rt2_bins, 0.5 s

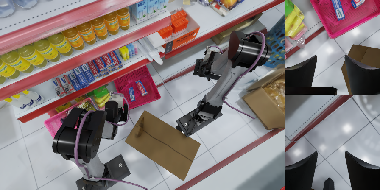R 227 -495 324, 48 -41 -78, -64 -77 0, 61. L 253 75 326, 53 -41 -74, -61 -79 0, 62. Camera 14 59 1154, 30 -17 -94, -50 -87 0

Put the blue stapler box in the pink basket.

1 128 128 128 128 128 128 73 128 128 128 128 128 128 74
